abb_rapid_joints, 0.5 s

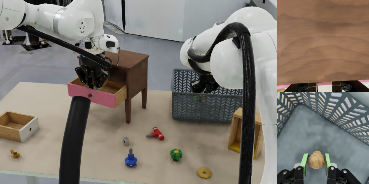R joints 22 33 -13 -93 21 140 -30, 748 -260 57, 30 16 -94, 50 -87 1, 33. L joints -23 14 -3 -99 3 114 -6, 570 135 145, 1 0 -100, -36 -93 0, 20. Camera -410 -157 671, 88 12 -46, 13 -99 0
T_ROB_R: MoveAbsJ [21.7,32.6,-13.5,-93.0,20.8,140.3,-30.3], vmax, fine, tool0;
T_ROB_R: g_MoveTo 32.7;
T_ROB_L: MoveAbsJ [-23.3,13.9,-3.4,-99.3,2.9,113.8,-6.0], vmax, fine, tool0;
T_ROB_L: g_MoveTo 20.5;

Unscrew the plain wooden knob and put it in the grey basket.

T_ROB_R: MoveAbsJ [20.9,35.3,-12.4,-91.4,21.9,141.7,-30.8], vmax, fine, tool0;
T_ROB_R: g_MoveTo 49.9;
T_ROB_L: g_MoveTo 0.0;
